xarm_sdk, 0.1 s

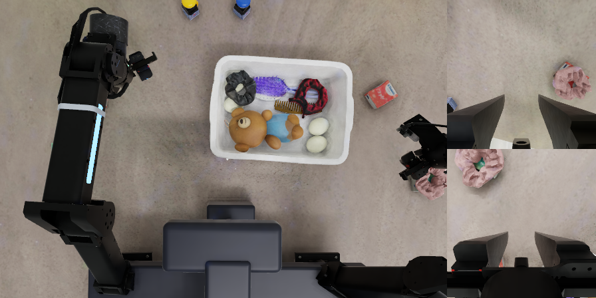R 303 -457 144, -4 2 -100, -50 86 3, 42. L 490 238 148, 16 10 -98, -46 89 2, 48. Camera 304 16 853, 2 -1 -100, 1 -100 2
right.set_servo_cartesian([303.4, -457.4, 144.5, 178.0, -1.5, -149.8])
right.set_gripper_position(427)
left.set_servo_cartesian([490.4, 238.1, 147.6, 178.9, 11.1, -152.6])
left.set_gripper_position(484)

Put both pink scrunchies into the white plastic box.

right.set_servo_cartesian([272.1, -511.5, 119.5, 179.6, -1.1, -168.1])
right.set_gripper_position(431)
left.set_servo_cartesian([497.1, 306.6, 122.4, 178.7, 15.4, -137.1])
left.set_gripper_position(492)
